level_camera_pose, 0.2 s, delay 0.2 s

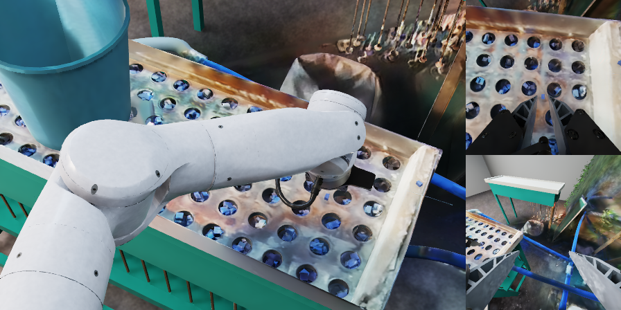R 471 626 411, 7 59 81, 100 -2 -7, 82. L 149 826 569, 12 94 32, 93 1 -38, 18. Camera 865, -1 79 61, 100 2 0
R618656353507559581600498493082 L537707392512594532593501462018

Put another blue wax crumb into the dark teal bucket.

L537708392512594532593501462018
